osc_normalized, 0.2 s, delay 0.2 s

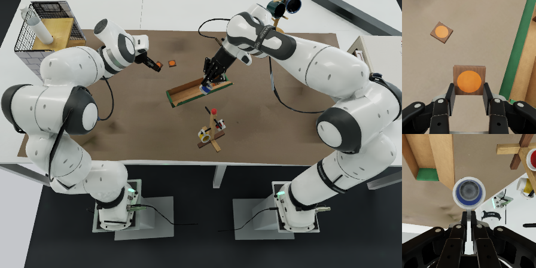R 399 12 236, -34 56 -75, -87 -49 2, 7. L 567 249 121, 18 -41 -89, -70 -70 18, 39. Camera -203 21 1079, 40 0 -92, 1 -100 0

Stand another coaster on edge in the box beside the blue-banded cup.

[-0.001, 0.002, 0.002, 0.000, 0.000, 0.000, 0.99, -0.023, -0.034, 0.059, -0.059, -0.113, -0.107, 1.00]
